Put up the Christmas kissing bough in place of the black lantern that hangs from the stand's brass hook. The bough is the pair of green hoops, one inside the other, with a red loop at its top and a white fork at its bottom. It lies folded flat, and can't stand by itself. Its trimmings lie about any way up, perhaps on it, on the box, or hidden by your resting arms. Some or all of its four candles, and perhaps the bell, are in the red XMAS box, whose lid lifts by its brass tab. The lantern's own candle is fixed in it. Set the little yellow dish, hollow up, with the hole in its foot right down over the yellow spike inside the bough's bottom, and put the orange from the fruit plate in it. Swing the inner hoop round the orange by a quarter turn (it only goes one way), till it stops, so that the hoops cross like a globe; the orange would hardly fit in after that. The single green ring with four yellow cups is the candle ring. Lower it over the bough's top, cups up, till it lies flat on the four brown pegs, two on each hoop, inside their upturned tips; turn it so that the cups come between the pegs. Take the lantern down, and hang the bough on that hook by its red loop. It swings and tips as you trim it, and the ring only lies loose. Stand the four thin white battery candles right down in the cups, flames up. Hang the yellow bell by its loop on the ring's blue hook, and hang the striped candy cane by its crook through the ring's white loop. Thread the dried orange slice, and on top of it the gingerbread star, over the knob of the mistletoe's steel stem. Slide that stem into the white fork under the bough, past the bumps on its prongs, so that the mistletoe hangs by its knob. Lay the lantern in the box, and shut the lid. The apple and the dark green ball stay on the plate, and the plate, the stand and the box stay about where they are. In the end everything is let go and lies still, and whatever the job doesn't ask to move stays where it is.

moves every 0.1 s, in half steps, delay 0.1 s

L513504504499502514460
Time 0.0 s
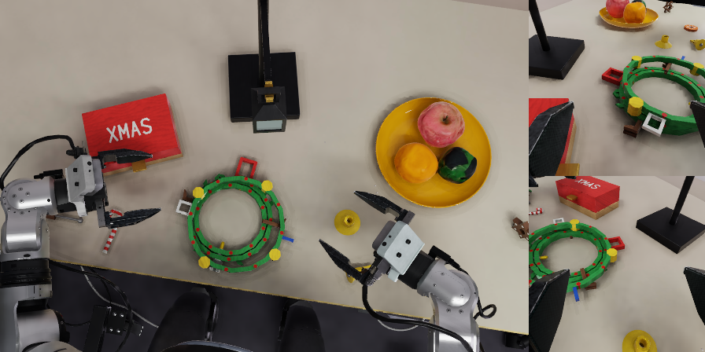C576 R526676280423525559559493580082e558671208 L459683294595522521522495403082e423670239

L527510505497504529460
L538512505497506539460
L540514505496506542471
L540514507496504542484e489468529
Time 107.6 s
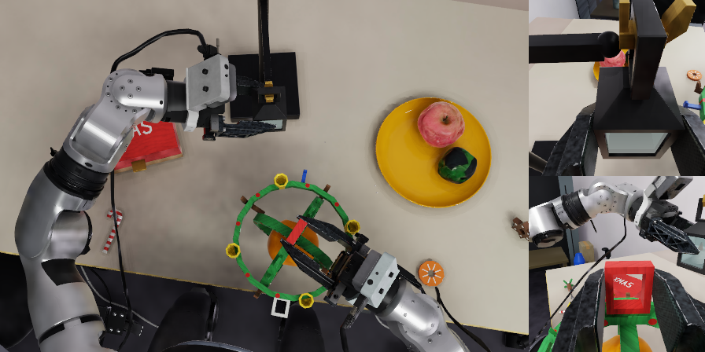C576 R508644271418483555556499583030e569651207 L503649310594534506506502400042e438643270

L500480500
L500476500
L500482490
L500488480
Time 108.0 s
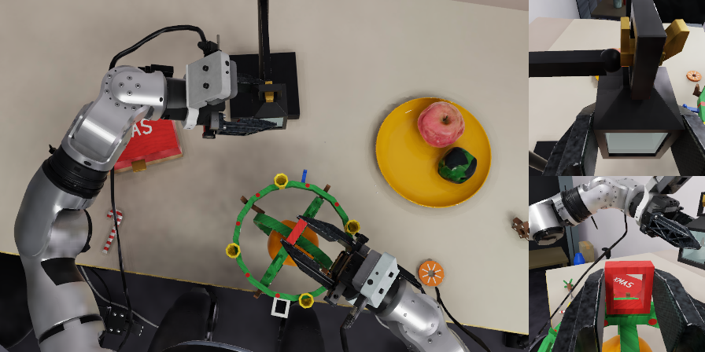C576 R508644271418483555556499583030e569651207 L503647310593535507506502400042e438642270

L502488479
L504490479
L502490479
L502492477
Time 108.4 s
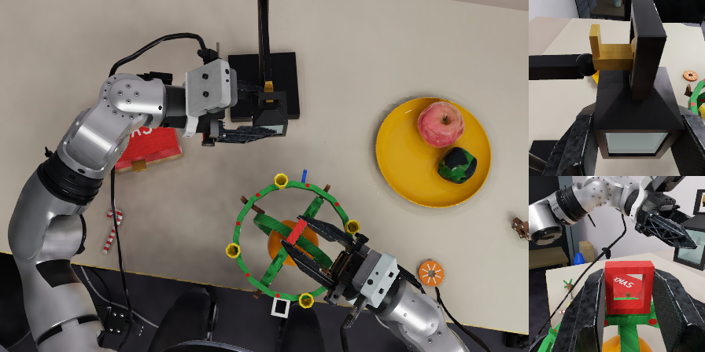C576 R508644271418483555556499583030e569651207 L503647306593535507506502400042e436642269

L502492479
L503492481
L501492482
L501492484
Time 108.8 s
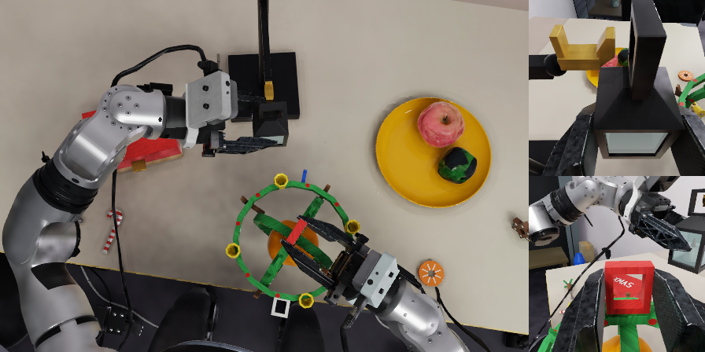C576 R508644271418483555556499583030e569651207 L504647304593535506506502400042e435643269

L502492489
L501492496
L500492498
L500494498
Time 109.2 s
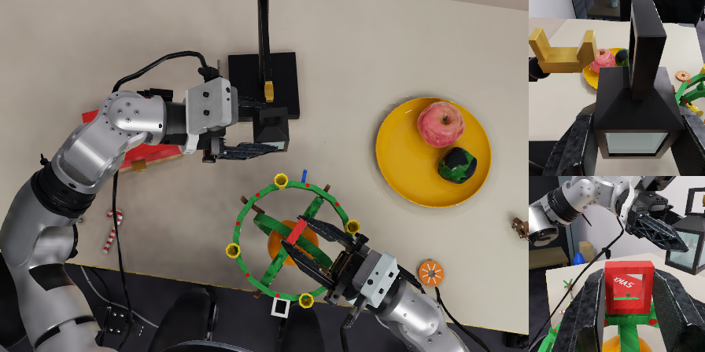C576 R508644271418483555556499583030e569651207 L504647302593535506506503400042e434643268

L500494498
L500494500
hold
hold
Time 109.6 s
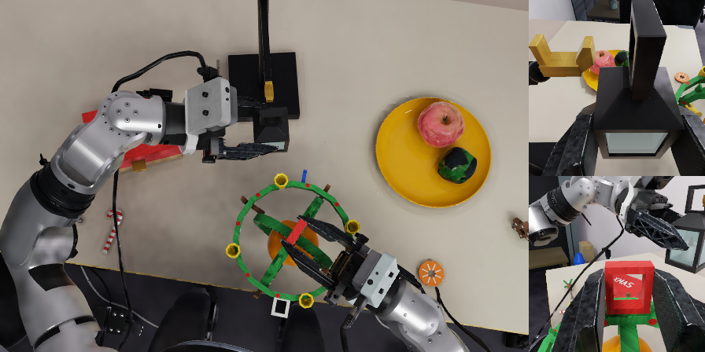C576 R508644271418483555556499583030e569651207 L503646303594534507507502400042e432644266

hold
L480508502500484498490
L460518502499468496490
L445526500501458496490
L445520500503458495490
L441518511503458495490
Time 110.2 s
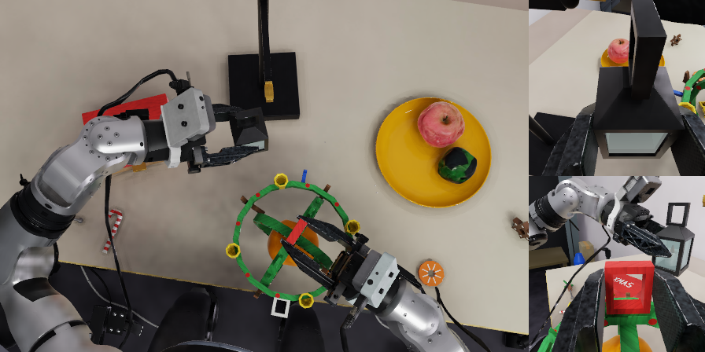C576 R508644271418483555556499583030e569651207 L493652304589534531533500405042e425648260

L437518520503460493490
L457510518503472495490
R497492515500516500490 L457504522505476495490
R493484530500530500490 L448510528504472497490
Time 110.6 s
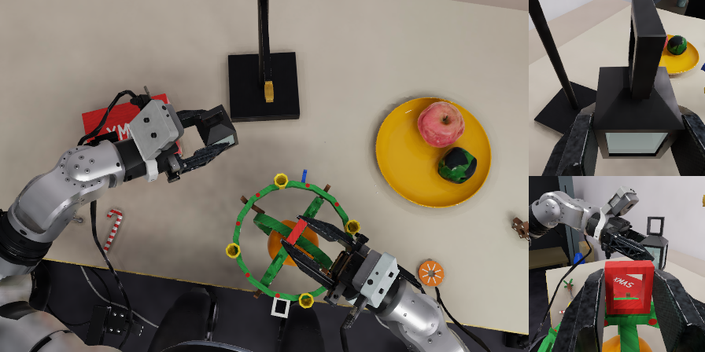C576 R508644272419483557558499582030e569652208 L485655307583532545548500412042e420650253

R490488524500526498490 L452516523502476498490
R491490526498528498490 L452512525504476497490
R494490532498534498490 L443514531504474499490
R493488526500528500490 L448514528502478502490
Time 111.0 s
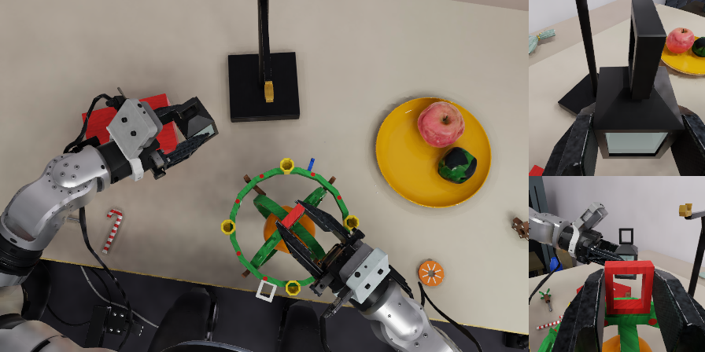C576 R506640277431482571572499570030e569653212 L476659311575532557561498421042e417651249

R495494525498530498490 L444512529502478502490
R494492534498534498490 L437518530502474502490
R493492526498528498490 L444518527502478502490
R495498527495530497490 L440514528504478501490
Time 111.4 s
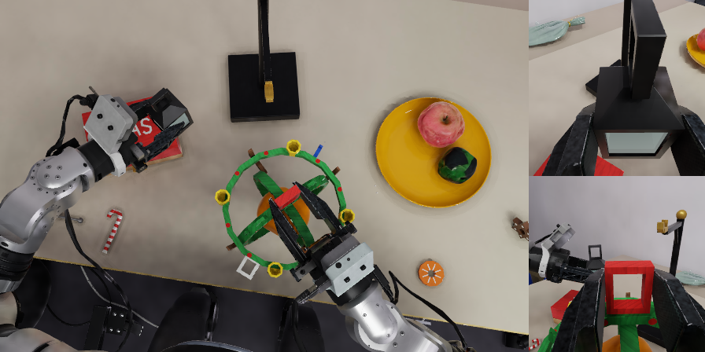C576 R505636283447482583584499554030e566657223 L465663316566532568572498431042e416651245

R496498531493534497490 L432516529502474502490
R495492525498528498490 L439518522500478502490
R495498529495530497490 L437514522503476504490
R498496535495536497490 L429518522503474504490
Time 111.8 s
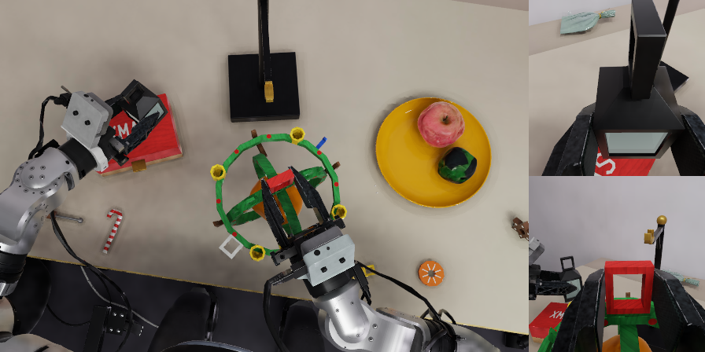C576 R503634287462482591592500538030e561658235 L455666320556533576581497441042e415653243

R495494529497530496490 L436518518503476504490e499514486
R500500533497532494490 L434516517503476504490e499516486
R500494535497536494490 L428520516503474504490
R497488529499532496490 L433522513501476504490
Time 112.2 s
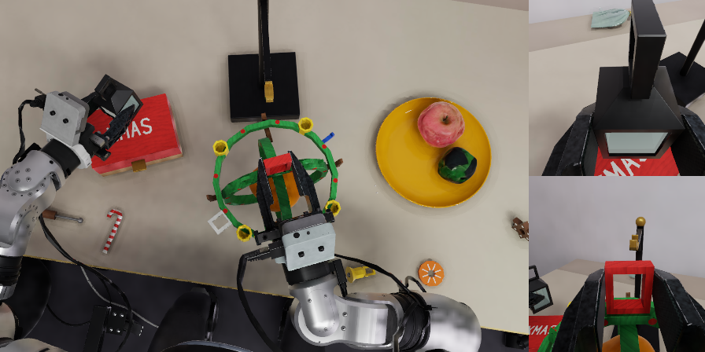C576 R502631292479483596598501522030e553657246 L443670322544533583589498454042e415655241

R500494535499528496490 L433520511501474504490
R500494543499528496490 L427522510501472504490
R500488541504522497490 L432522507501474504490
R502490540503516495490 L430524507503472504490
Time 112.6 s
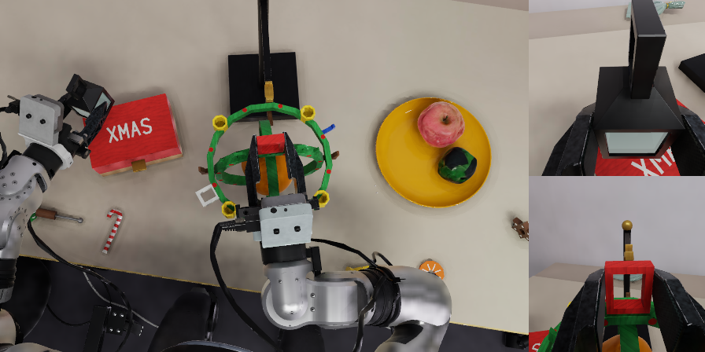C576 R501631298490485598600500510030e547656251 L433673324532534589594498467042e415656239

R504494542504508497490 L426528506501470504490
R496490535 L434526504501474504490
R496488521 L433528502501472506490
R495488507e487508505 L429534501501468506490
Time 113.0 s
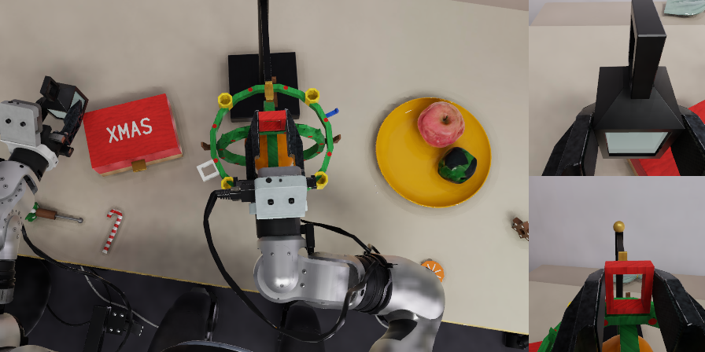C576 R502632304494486599600500506030e545656253 L423678325517533593598498483042e415659238

R496488501e486510503 L437530502499470504490
R500488500506502497490 L437534502499468504490
R502484500506504497490 L434540504499466504490
R498488500 L445538502499472504490
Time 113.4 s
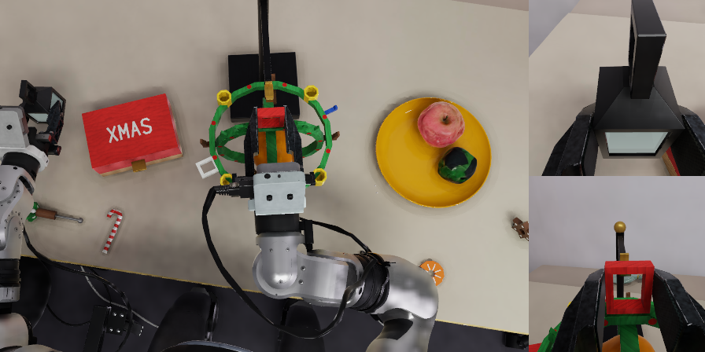C576 R502631304494486599600499506030e544657253 L411684326498534594600497503042e417662239

R498492500 L445542502497472507490
R502496502 L452542503497470507490
L454542503497472507490
Re491512498 L464538501497478507490
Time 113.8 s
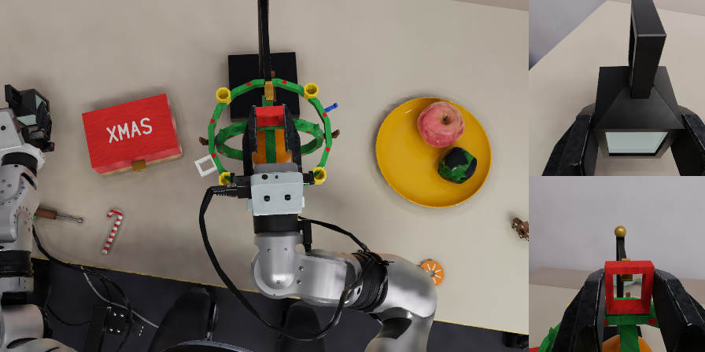C576 R501630304494485599600498506030e543657253 L402691327479535591597497523042e421666242

Re489514498 L471536499497484507490
L480532500499490506490
L484526499499492506490
L490518500497496507490
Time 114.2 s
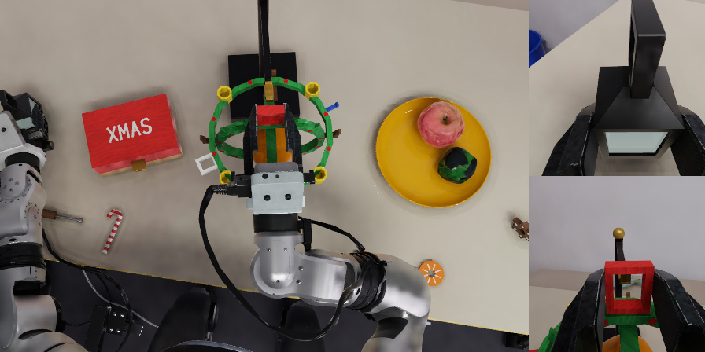C576 R502630304495484599600499505030e542658253 L399696327471535589595497531042e423667244

L498514500497500507490
L502516500497502507490
L504518499499504506490
L504518499499504506490
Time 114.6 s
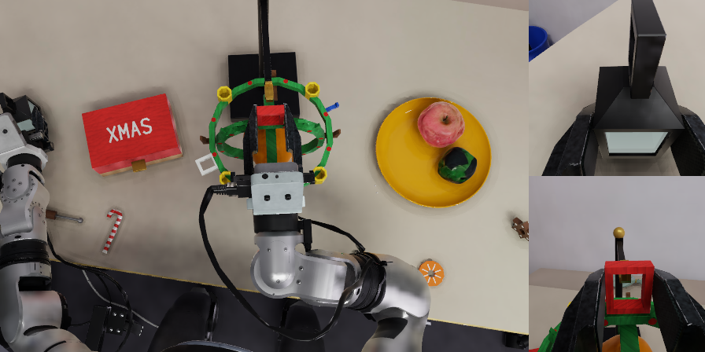C576 R502630304495484599600498505030e542659253 L398699327470536588594497533042e424668245

Re489514498 L504514499499504506490
Re489512498 L504510499499504506490
L506510497497504507490
R502496500 L506510497495504505490
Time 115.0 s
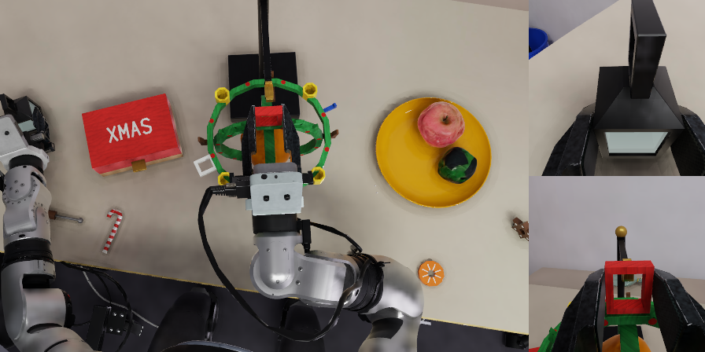C576 R501630304494484599600499505030e541660253 L397699328469534589594498533042e425668246

L507510497495504505490
L507510497495504505490
L506510497496504503490
L504510497
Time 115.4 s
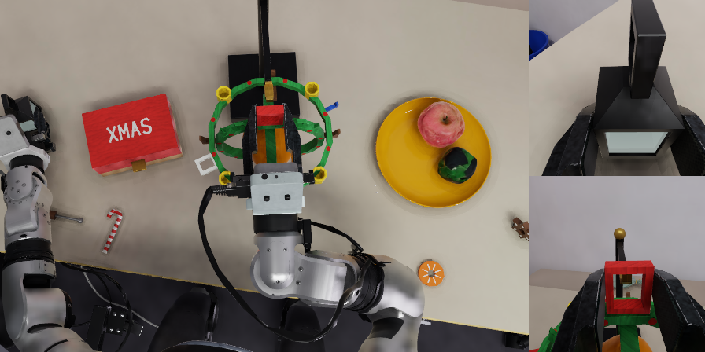C576 R501630304494484599600498505030e541660253 L398699328470533589595500532042e425668246

L504508497
L502508498
L502508498
L502508498
L502506498
L502506498
L502506498
L502506498
L502506498
L502506498
L502504498
L502504498
L502504498
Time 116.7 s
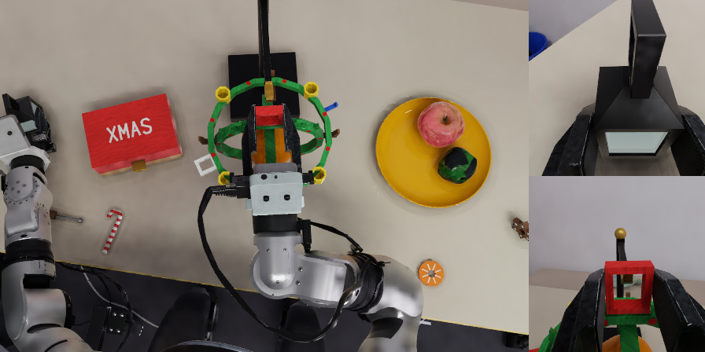C576 R501630304494484599600498506030e541660253 L398699328470533589595500532042e425668246

L500504498
L500504498
L500504498
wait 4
L500504498498500500517
L500504498498500500517
L500502498500500500515
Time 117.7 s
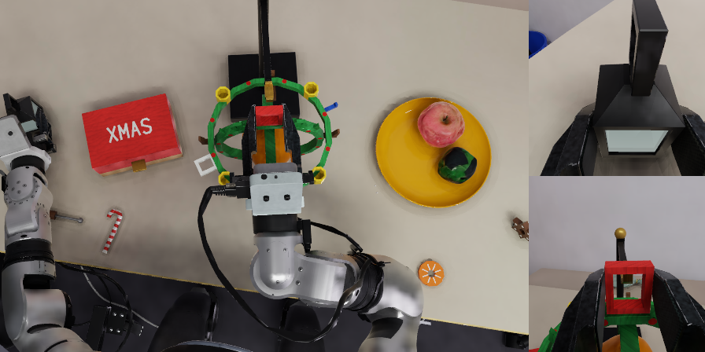C576 R501630304494484599600498506030e541660253 L400705325472540587595500531057e425669246

L490462514513498506500
L490464514511498504500
L496476511507500503500
L497486507
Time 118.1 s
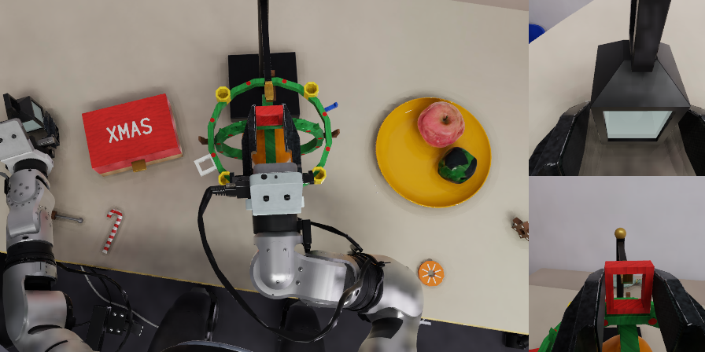C576 R501630304494484599600498506030e541660253 L399701327471536589595500531058e424669243

R501502506502500502490 L506476478
R502504512504500501490 L513464453
R503502514 L521466459
R502500520 L530464474
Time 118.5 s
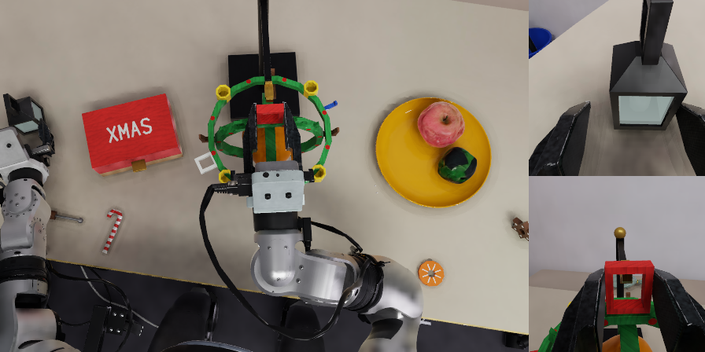C576 R501631305494483598600500506030e541660253 L400697320470535589595502531058e421669237

R501500526 L525470473
R502498530 L540468466
R500496531 L557462469
R499496525 L554466475500498500500
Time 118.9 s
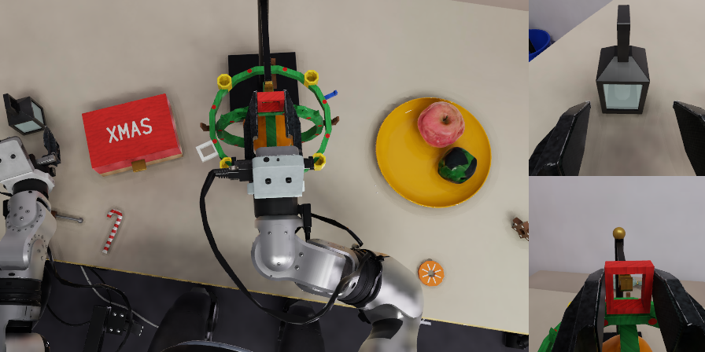C576 R502631310495484599600499505030e541660253 L406692316470535589595501531058e419668231

R499504514 L556472473
R497512505 L561476468497498496500
R498518500 L566480463495500495500
R498520500 L566482463495500495500
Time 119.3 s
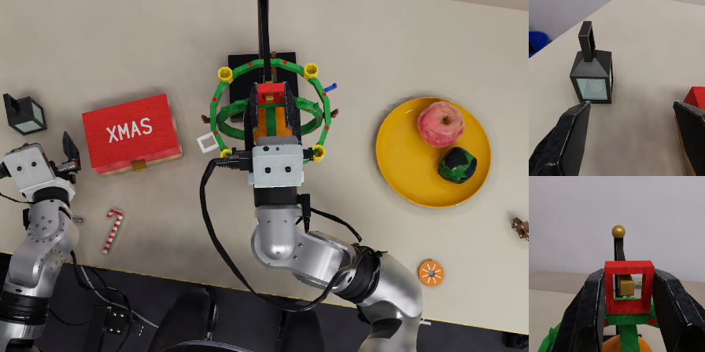C576 R502634312495484599600499505030e541661252 L417687311470535589595501532058e419669228

R498510500 L565488465497500494460
L564494463497502493460
L564502463495500493460
L565508465495498495475
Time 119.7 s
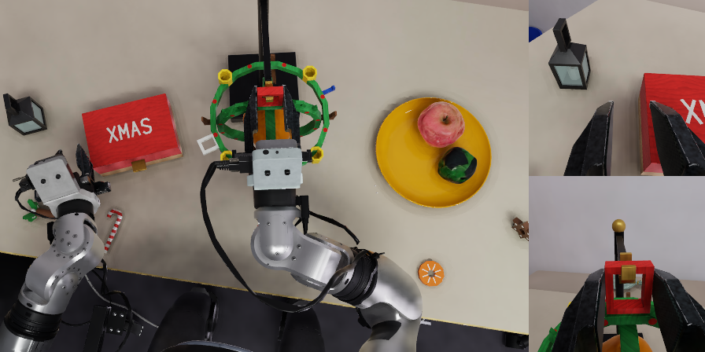C576 R501635312495483598600500505030e541662251 L429683305471536589595497532005e422672227

L567514467496496499490
L567518467496496501500
L563524470497494505500
L562530474495492505500
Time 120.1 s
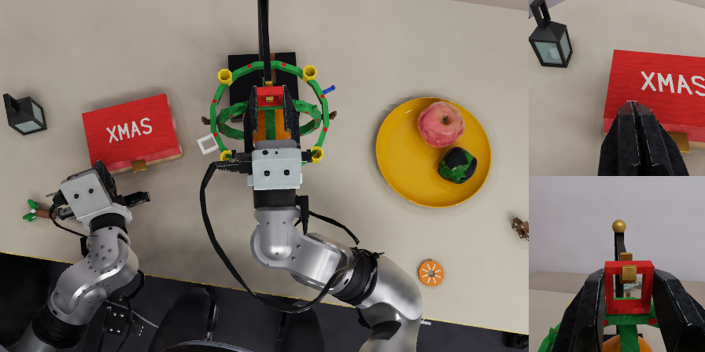C576 R501635312495482598600499505030e541662251 L441686300469538587593496535000e428677227

L557540479493492505500
L549544481493494505500
L532538484493496505500
L523534492495496505500
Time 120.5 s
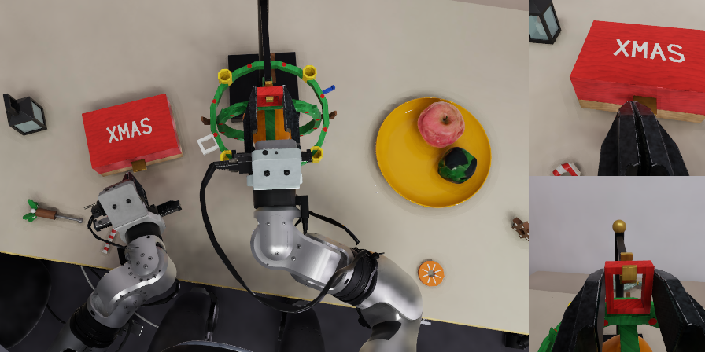C576 R501635312495482598600499505030e541662251 L448691298465540585592498539000e434681228

L517532495494498503500e532516488
L515534495e532516486
L511528496494500501500
L507524497
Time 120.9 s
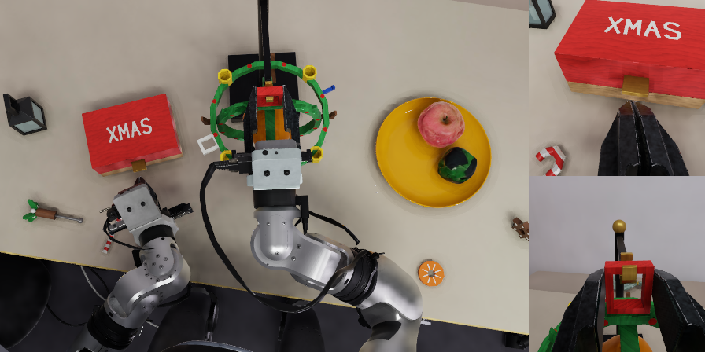C576 R501635312495482598600499505030e541662251 L450696298463541583591500541000e438683227

L511524496
L513522495496500499500
L513522495
L513520495
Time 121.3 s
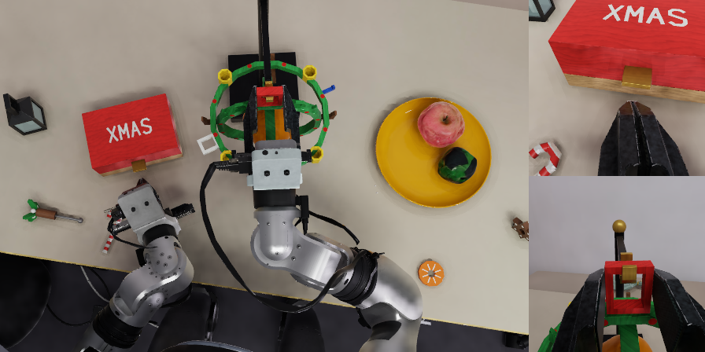C576 R501635312495482598600499505030e541662251 L450699298462542582591501542000e439683226

L511512496
L511508496
L511506496e513504493
L511506496
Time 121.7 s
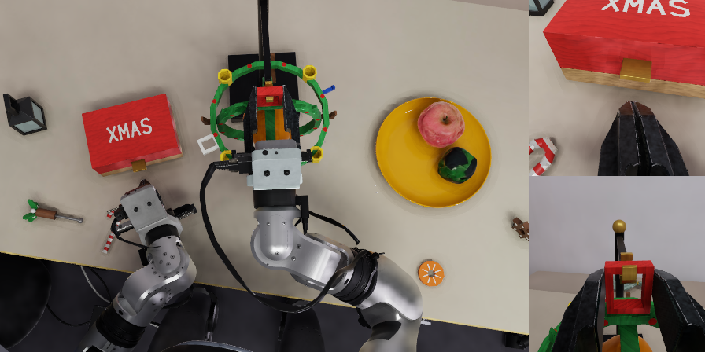C576 R501635312495482598600499505030e541662251 L451699298462542582591500542000e440684226

L507506495
L505506495
L507504495
L506502497
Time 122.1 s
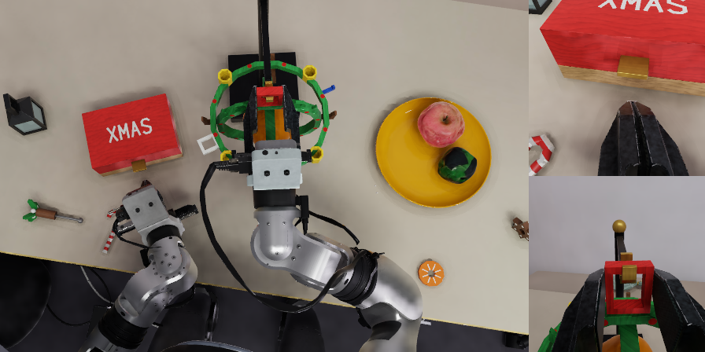C576 R501635312495482598600499505030e541662251 L451700298462543582591501542000e441684226

L504502497
hold
hold
hold
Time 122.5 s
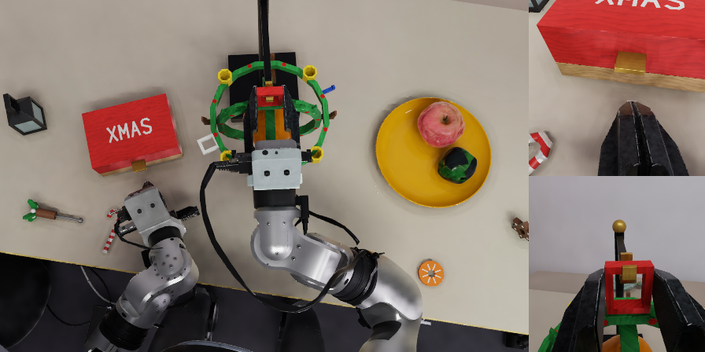C576 R501635312495482598600499505030e541662251 L452700297462543582591501541000e441684225

hold
R500500500500500502518
R500500500500500502518
R500500500500500502516
R502494500
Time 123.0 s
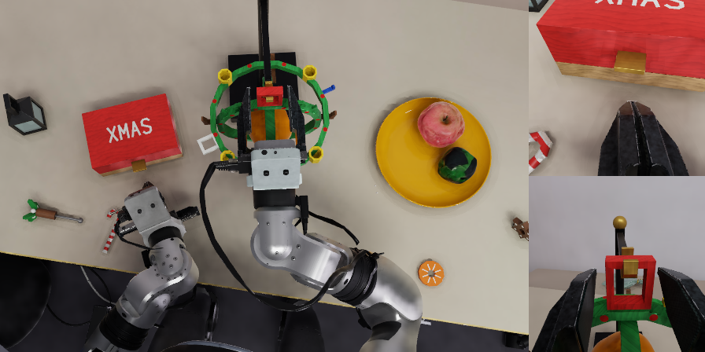C576 R501636312494483598600499505047e541662251 L452700297462543582591501541000e441684225

R502494500
R500494500
R500494500
R503502473 L490508522500498500500
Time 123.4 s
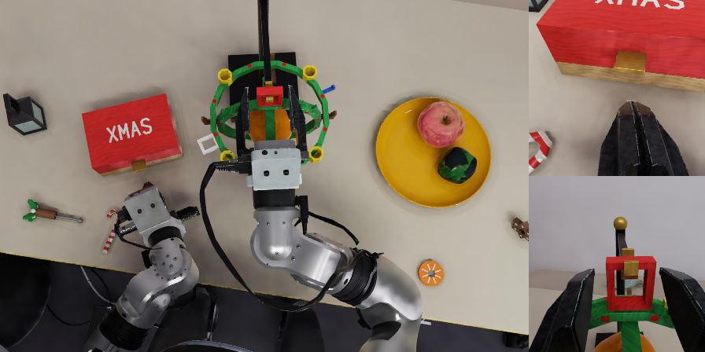C576 R501635312494483598600500506047e541663250 L452700297462543582591501541000e441684226

R506508444 L482518542502498502500
R508518425500488498500 L477520541
R508526425497476494500 L481516526
R512528433495464495500 L488498514
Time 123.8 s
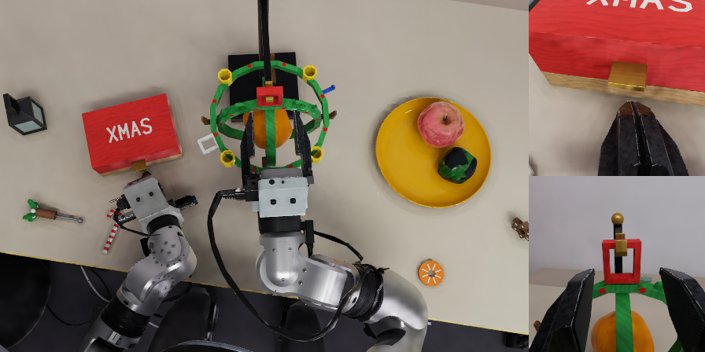C576 R504639300488484598599498512047e549665243 L450703303462542582591501542000e441684229

R511526441495456497500 L493488507
R512524445496452499500 L493464507498500498500
R510520447496452499500 L494442511495504497500
R510516447496452499482 L495432517493506497500
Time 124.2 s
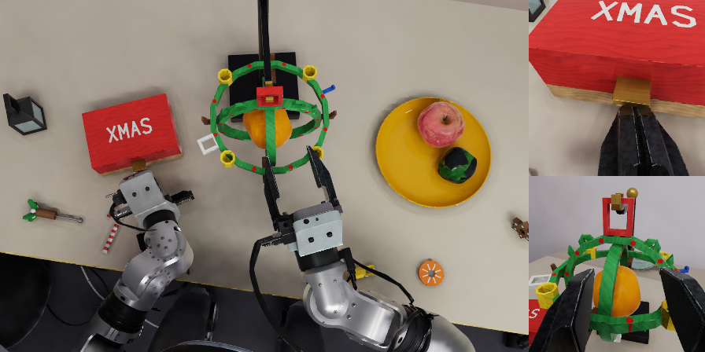C576 R508645292466489593594496534047e560664229 L449699304463544582591501541000e441683232

R512516447496452501482 L494428522495506497500
R515518448496454501489 L491436528493506497500
R517514450498454500500 L488440533493506497500
R519516452498454500500 L485446539493506497500e512482561
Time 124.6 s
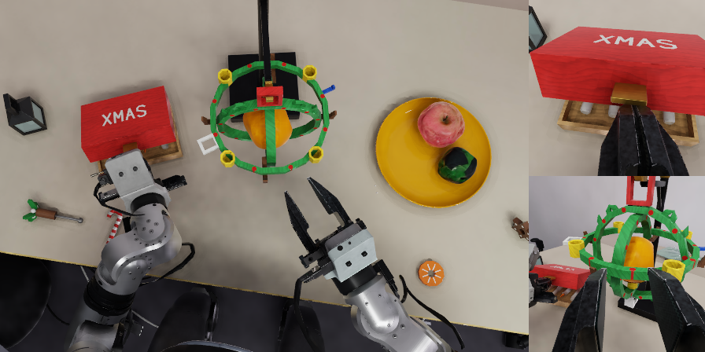C576 R511651282439494579579497561029e567656212 L448685310467546582593501537000e441680242

R521518451498456500500 L484454544491506498500e513478561
R526520452496456499500 L481462548489506498500
R526522452496456499500 L479468551489508498500
R528524452495458497500 L478476555491506498500
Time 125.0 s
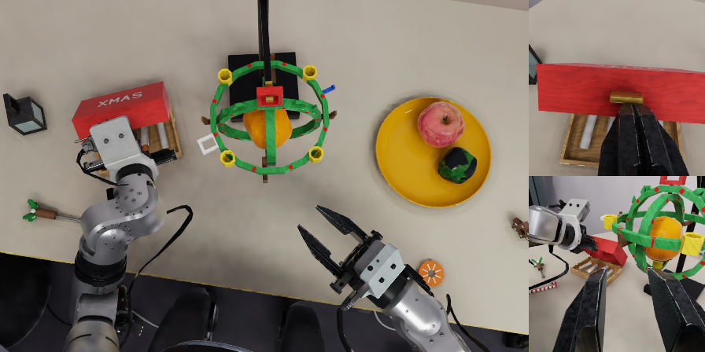C576 R515655273419497559559497581029e569650205 L445678319471550582594502533000e441675252

R528526452493458497500 L479482559491506496500
R530528452491458498500 L479490561491506496500
R528528454491462498500 L481494561491506496500
R523520469494474499500 L483498542496502499500
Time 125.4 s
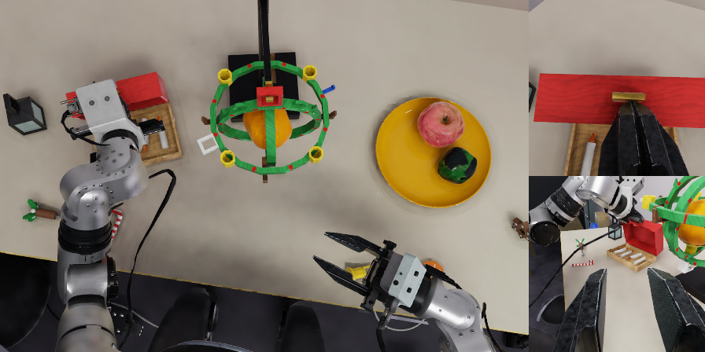C576 R519660265407501537537498593029e569649204 L443676329475554580596501529000e439669259

R513510485494488501500 L486500535496502499500
R505504495 L488498533
L488498535498502498500
L489498527
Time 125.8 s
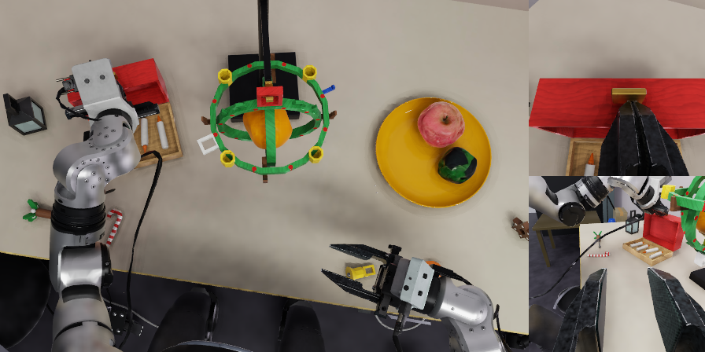C576 R520661264406501533533498594029e569649204 L441677334477556580596502527000e439665262

L492498522498502498500
L491498518
L491500518
L491500518
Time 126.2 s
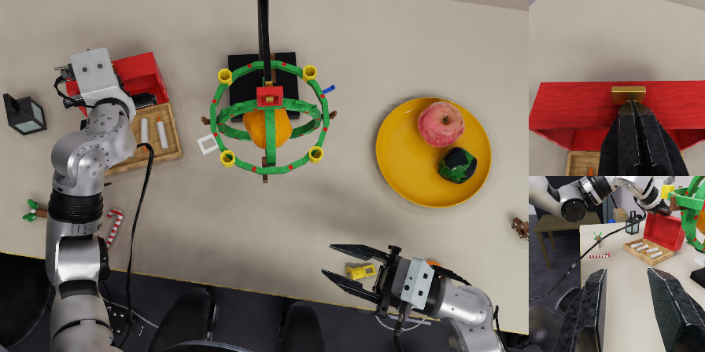C576 R520660264406500534534500594029e569649204 L441678337478557579597502526000e439662264

L491500518498500498500
L493498516
L494498509
L495496505
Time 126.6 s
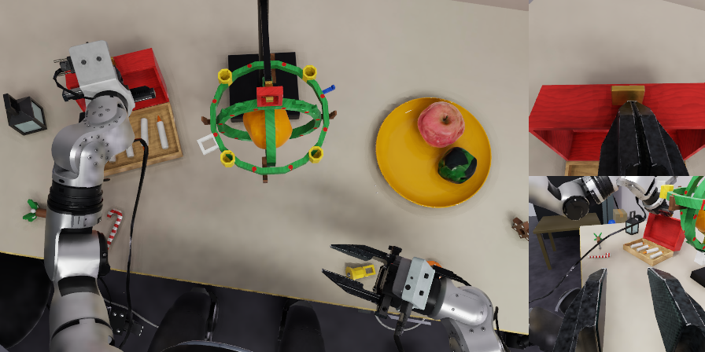C576 R520661264406500534534500594029e569649204 L440679339478557579597502526000e439661265

L496494501
L496494501
L496494501
L496494501
L498494500
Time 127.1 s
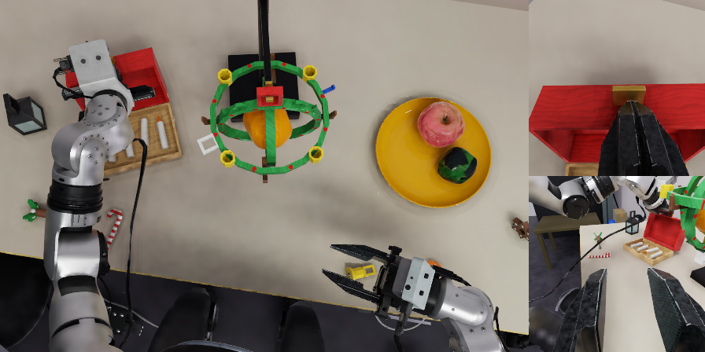C576 R520661264406501534534500594029e569649204 L440679339478558579597502525000e439660265

L498494502
L498494502
L500494502
L500494502
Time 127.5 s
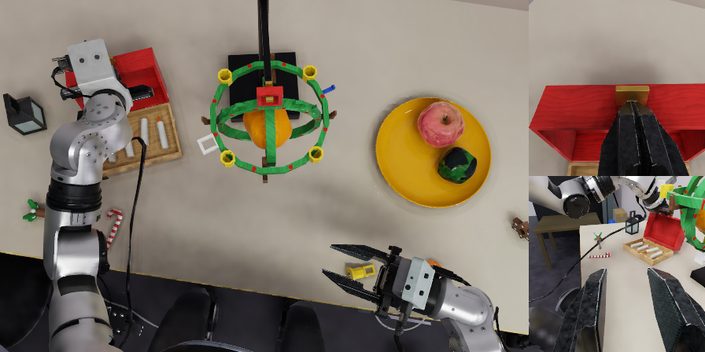C576 R520661264406501534534500594029e569649204 L439678339478558578597502526000e439660265

L500496502
L500496502
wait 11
L506488478
L512476457
L520490445491504498518
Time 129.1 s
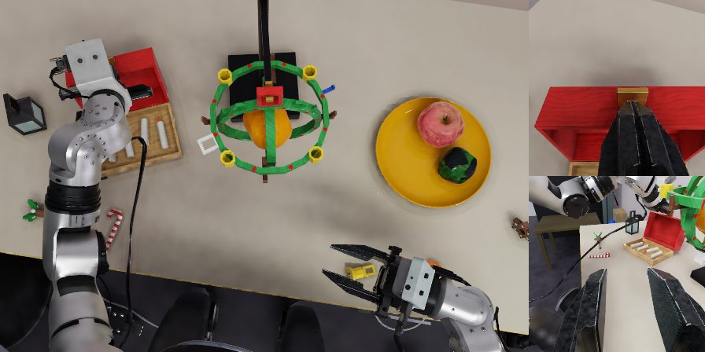C576 R520661264406501534534500594029e569649204 L440676336477557579596502527000e439661264

L523508447485508497518
L518532456477510494513
L520548464471514495500
L518558466466514494500
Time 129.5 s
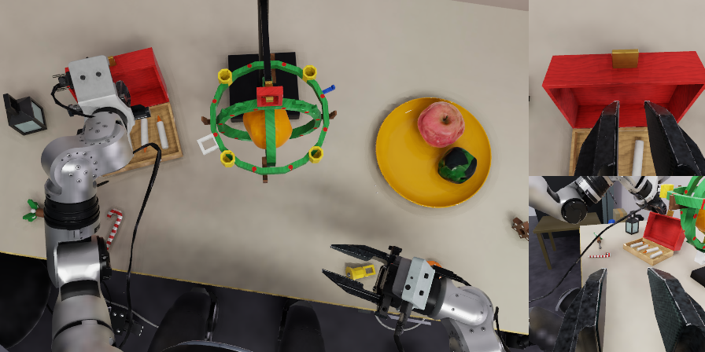C576 R520661264406501534534500594029e569649204 L443679328484567573598502521018e439664263

L518562466464514495500
L521558470468514494500
L519550472473512495500e489494498
L516544477477510496500e485492497
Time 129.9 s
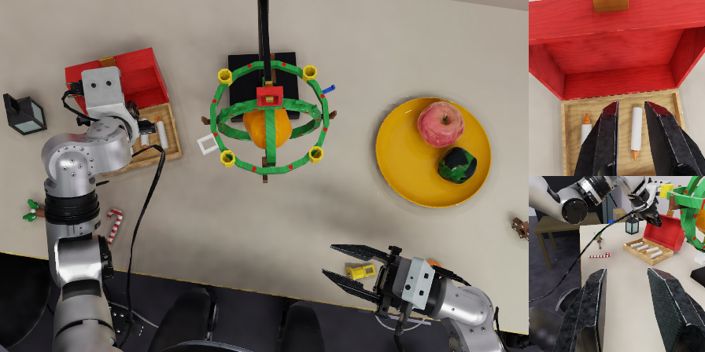C576 R520661264406501534534500594029e569649204 L446687324490578562599502514018e439663263

L514538479479508496500
L513536481481506497500
L509528484485506497500
L508524486487506498500
